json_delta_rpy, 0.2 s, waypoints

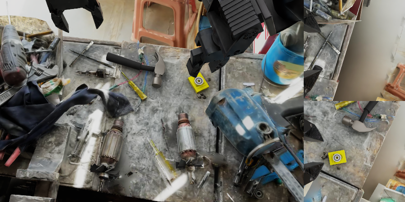R 493 -58 136, 8 5 -100, 46 -89 -1, 42. L 570 284 128, 7 3 -100, 33 -94 -1, 74. Camera 155 12 725, 36 7 -93, 18 -98 0

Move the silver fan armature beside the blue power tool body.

{"right": {"position": {"x": -60.8, "y": -1.0, "z": 0.0}, "rotation": {"roll": -0.5, "pitch": -0.1, "yaw": -2.0}, "grip": 0.57}, "left": {"position": {"x": 0.7, "y": -1.0, "z": -0.4}, "rotation": {"roll": 0.3, "pitch": 0.3, "yaw": -0.5}, "grip": 0.73}}
